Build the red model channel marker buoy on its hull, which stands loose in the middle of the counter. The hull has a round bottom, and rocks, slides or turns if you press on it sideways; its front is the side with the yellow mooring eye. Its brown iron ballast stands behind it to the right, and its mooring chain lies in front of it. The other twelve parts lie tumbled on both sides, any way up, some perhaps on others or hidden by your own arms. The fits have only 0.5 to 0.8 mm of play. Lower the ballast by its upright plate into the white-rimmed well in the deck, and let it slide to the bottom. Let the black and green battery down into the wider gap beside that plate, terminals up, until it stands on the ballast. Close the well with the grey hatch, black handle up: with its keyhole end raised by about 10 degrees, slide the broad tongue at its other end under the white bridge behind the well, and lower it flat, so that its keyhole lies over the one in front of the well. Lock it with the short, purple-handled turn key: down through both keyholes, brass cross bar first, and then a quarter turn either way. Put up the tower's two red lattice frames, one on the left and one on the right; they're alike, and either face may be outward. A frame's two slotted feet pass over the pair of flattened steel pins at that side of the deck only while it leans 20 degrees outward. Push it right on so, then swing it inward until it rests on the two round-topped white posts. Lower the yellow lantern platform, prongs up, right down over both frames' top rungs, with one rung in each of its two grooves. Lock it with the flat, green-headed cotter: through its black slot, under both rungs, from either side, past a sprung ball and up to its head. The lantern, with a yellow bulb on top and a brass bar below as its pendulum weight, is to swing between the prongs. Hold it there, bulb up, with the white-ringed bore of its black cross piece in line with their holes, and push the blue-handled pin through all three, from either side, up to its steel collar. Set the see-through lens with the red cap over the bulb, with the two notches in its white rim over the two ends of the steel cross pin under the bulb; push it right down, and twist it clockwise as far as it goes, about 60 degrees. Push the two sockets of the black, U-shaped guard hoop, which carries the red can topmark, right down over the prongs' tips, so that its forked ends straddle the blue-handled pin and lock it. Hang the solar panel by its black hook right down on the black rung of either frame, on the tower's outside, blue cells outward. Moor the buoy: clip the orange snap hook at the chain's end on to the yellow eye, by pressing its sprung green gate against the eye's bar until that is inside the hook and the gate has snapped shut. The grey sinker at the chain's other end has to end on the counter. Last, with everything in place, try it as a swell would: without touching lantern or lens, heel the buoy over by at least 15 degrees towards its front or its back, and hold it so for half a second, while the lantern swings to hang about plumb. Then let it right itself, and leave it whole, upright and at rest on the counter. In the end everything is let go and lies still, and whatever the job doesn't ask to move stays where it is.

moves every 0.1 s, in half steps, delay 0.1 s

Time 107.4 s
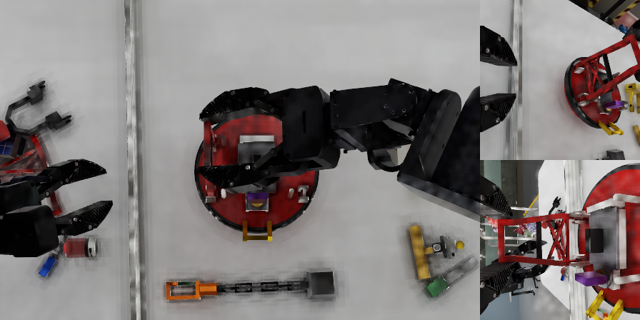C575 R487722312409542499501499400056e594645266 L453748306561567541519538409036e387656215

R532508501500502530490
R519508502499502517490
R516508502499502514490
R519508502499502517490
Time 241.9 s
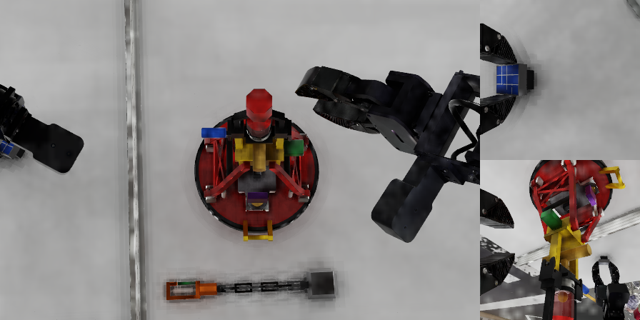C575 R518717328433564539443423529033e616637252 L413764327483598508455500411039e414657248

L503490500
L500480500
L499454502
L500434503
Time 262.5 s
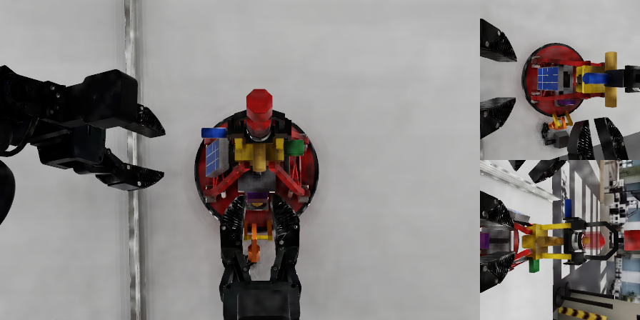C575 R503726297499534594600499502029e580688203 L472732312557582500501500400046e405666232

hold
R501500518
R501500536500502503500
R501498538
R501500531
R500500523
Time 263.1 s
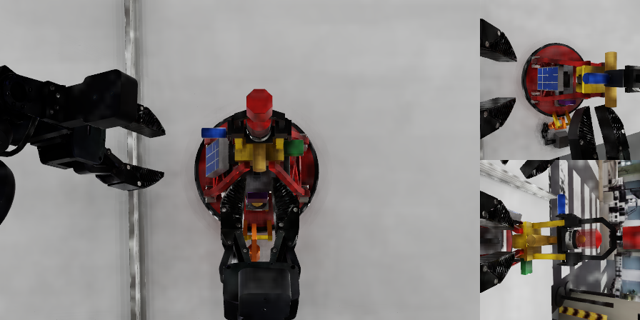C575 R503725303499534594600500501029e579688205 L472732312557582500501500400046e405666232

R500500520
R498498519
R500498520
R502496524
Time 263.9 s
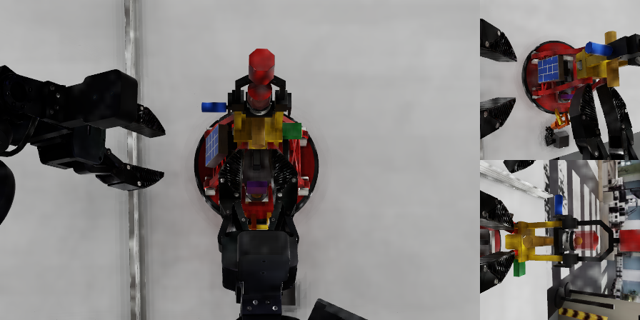C575 R502724312499534594600501501029e578688212 L472732312557582500501500400046e405666232

R504498518
R503500520
R503498522
R504500515
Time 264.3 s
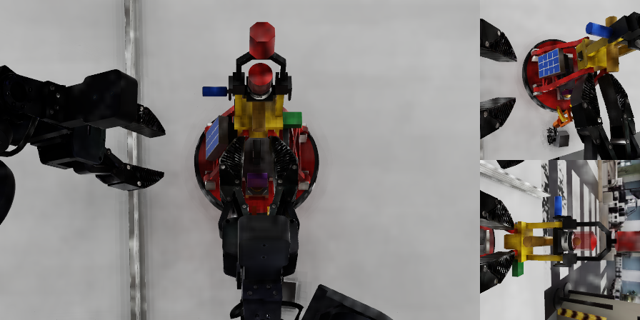C575 R502723315499534594600501501029e577688214 L472732312557582500501500400046e405666232

R503500512
R504500515e501496521
R502500517e502496524
R503500512
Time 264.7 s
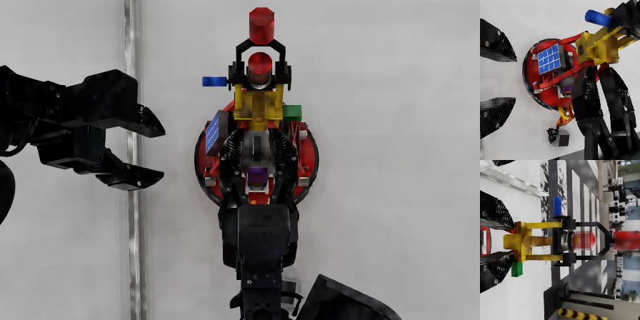C575 R502723317499534594600501501029e577688216 L472732312557582500501500400046e405666232

R503500510
R502502507
R504502505
R503502502
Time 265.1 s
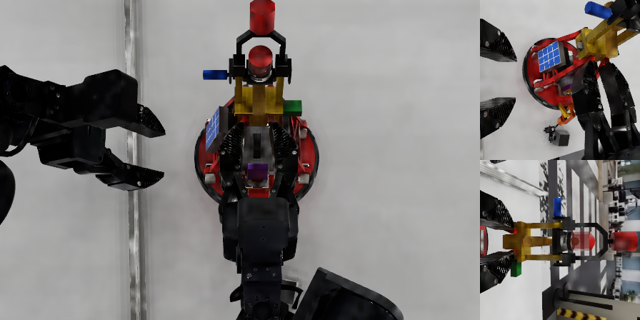C575 R502723318499534594600501501029e577687218 L472732312557582500501500400046e405666232

hold
hold
hold
hold
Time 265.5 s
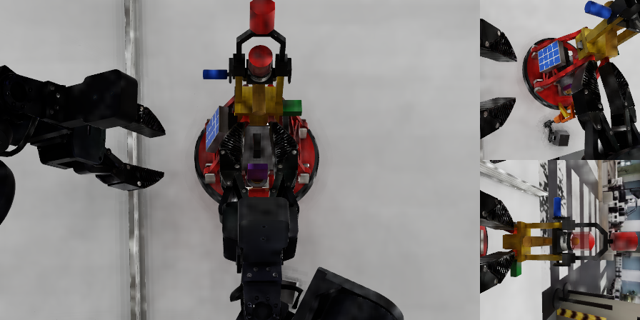C575 R502723319499534594600501501029e577687218 L472732312557582500501500400046e405666232

hold
hold
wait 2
R502500494
R501500488501502498500
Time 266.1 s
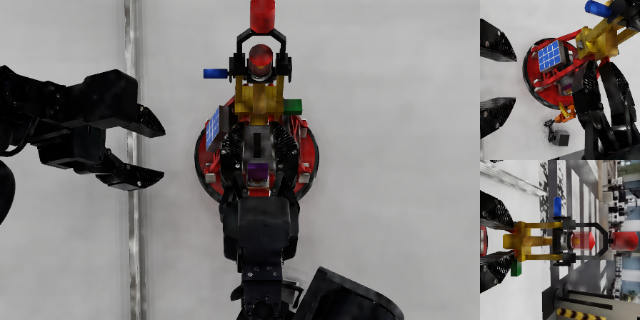C575 R503723319499534594600500501029e577687217 L472732312557582500501500400046e405666232

R500502480
R497502475
R496502472
R497502470
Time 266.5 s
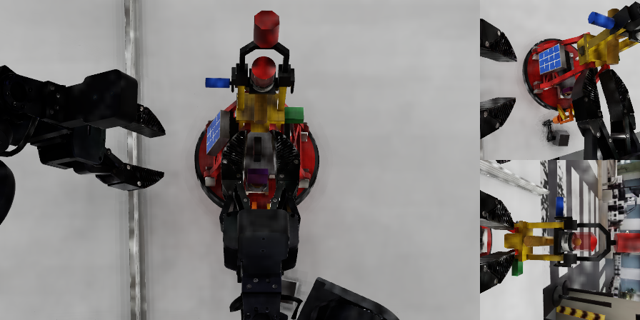C575 R503724315500534594600500500029e578688215 L472732312557582500501500400046e405666232

R497504470
R497504470
R498504473e511498496
R501504476e510498497
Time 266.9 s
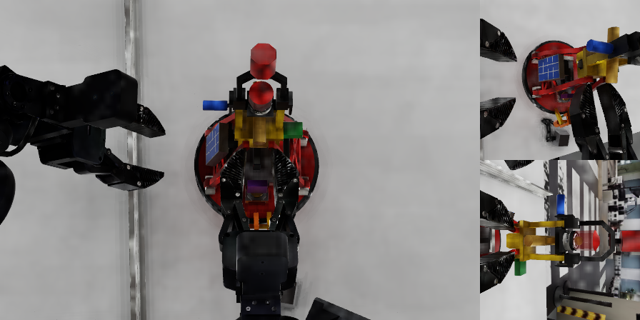C575 R503725309500534594600500500029e579688213 L472732312557582500501500400046e405666232

R499502482
R499502484
R499500482
R499498479
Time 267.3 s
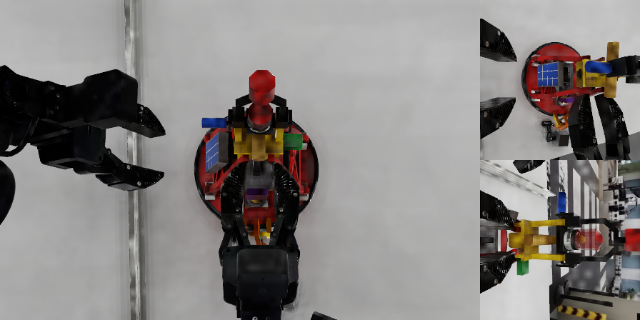C575 R503726306500534594600500500029e580687211 L472732312557582500501500400046e405666232

R499498459500500500514
R498496440500500500514
R493500452499498502511
R493498457499498502518
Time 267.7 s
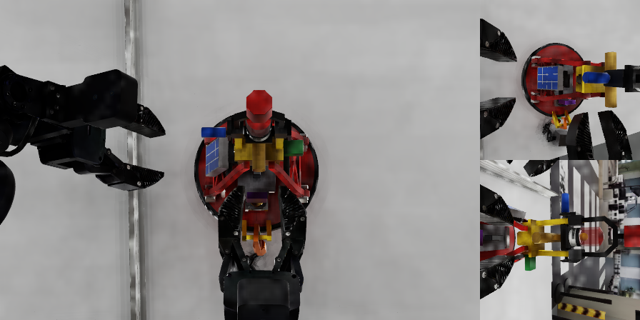C575 R503726298501534594600499500042e581687208 L472732312557582500501500400046e405666232

R495496456502500501515
R492500451499498502511e500500460
R495500471e498500466
R497498475499500502515
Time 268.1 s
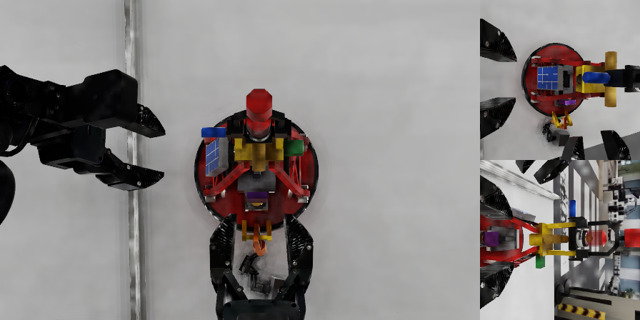C575 R503726291500534594600499500056e582687203 L472732312557582500501500400046e405666232

R495494476500500503514
R492496474499500502510
R494496478
R496498479
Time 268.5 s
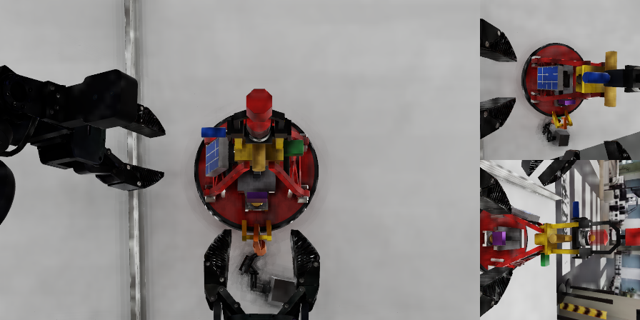C575 R503726287501534594600499500069e582687200 L472732312557582500501500400046e405666232

R496498479e497498475
R496498479e496498472
R495498481
R494496491
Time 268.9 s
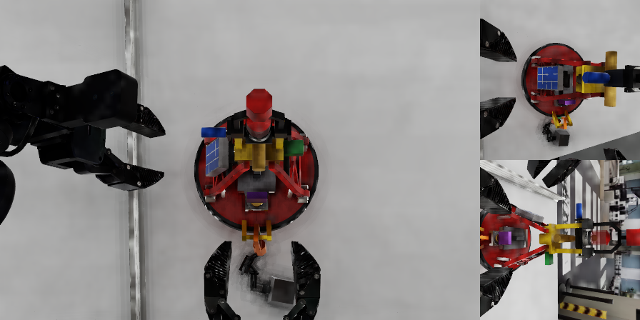C575 R503726284501534594600498500069e582687197 L472732312557582500501500400046e405666232

R494494495
R494494498
R495494496
R495494496
R495496496
R495498496
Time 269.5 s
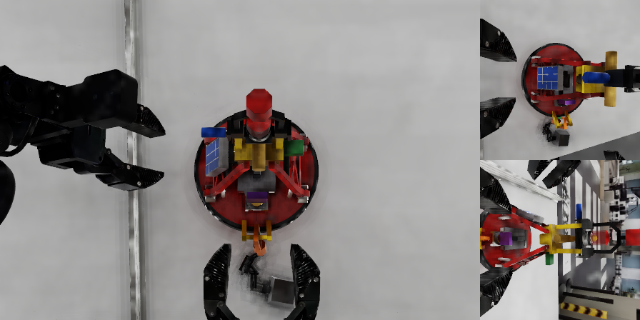C575 R503726284500534594600499500069e582687196 L472732312557582500501500400046e405666232

R497498498
hold
hold
hold
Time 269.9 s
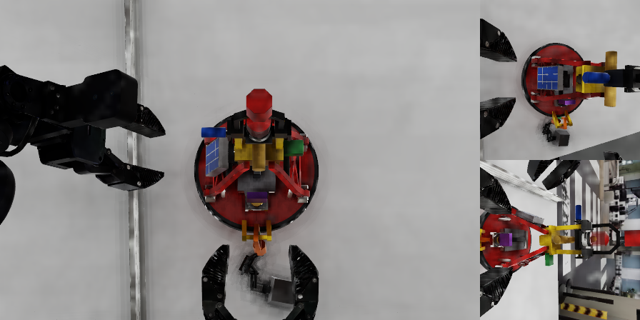C575 R503726284500534594600499500069e582687196 L472732312557582500501500400046e405666232

hold
hold
hold
hold
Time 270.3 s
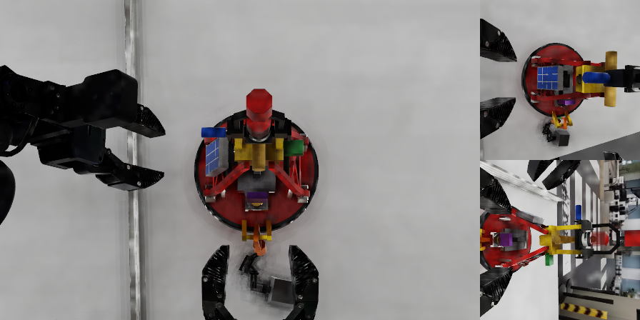C575 R503726284500534594600499500069e582687196 L472732312557582500501500400046e405666232

hold
hold
hold
hold
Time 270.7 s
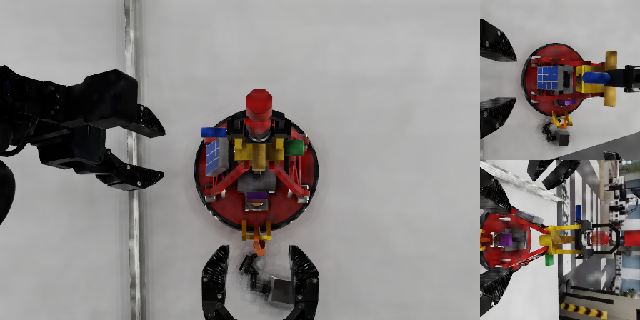C575 R503726284500534594600499500069e582687196 L472732312557582500501500400046e405666232

hold
hold
hold
hold
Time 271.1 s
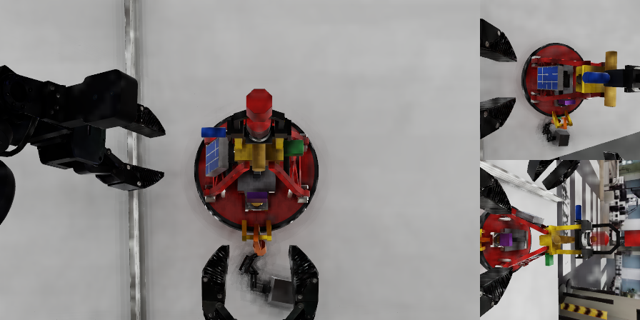C575 R503726284500534594600499500069e582687196 L472732312557582500501500400046e405666232

done
